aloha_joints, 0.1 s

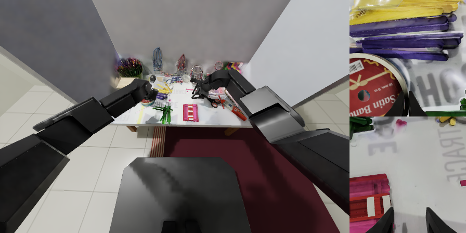R joints -47 18 36 -52 -30 65 48, 645 -94 65, 11 56 -82, 98 -17 2, 33. L joints 44 -28 -60 80 52 25 -65, 637 162 43, 33 -11 -94, -29 -96 1, 5. Torso joints 280. Base. Camera 219 26 528, 51 0 -86, 0 -100 0
[0.759, -0.491, -1.045, 1.389, 0.914, 0.429, -1.135, 0.05, -0.816, 0.315, 0.631, -0.913, -0.529, 1.138, 0.841, 0.33, 0.280, 0.000, 0.000, 0.000]

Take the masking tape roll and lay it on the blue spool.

[0.759, -0.491, -1.047, 1.384, 0.914, 0.429, -1.135, 0.00, -0.815, 0.309, 0.631, -0.898, -0.499, 1.138, 0.809, 0.34, 0.280, 0.000, 0.000, 0.001]
